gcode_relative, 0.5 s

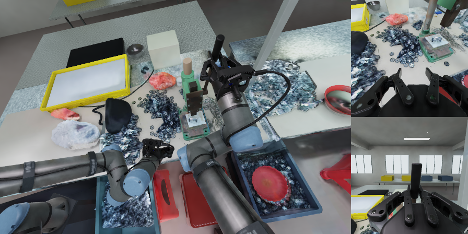R 689 -202 496, 92 38 12, 38 -92 0, 26. L 449 -7 117, 67 5 -74, 8 -100 0, 72. Camera 265 -210 822, 44 21 -87, 24 -96 -12

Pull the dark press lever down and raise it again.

T1 G91 G1 X26.0 Y11.4 Z2.1 A-2.7 B6.7 C0.0 S0.1
T2 G91 G1 X0.0 Y0.0 Z0.0 A0.0 B0.0 C0.0 S72.2
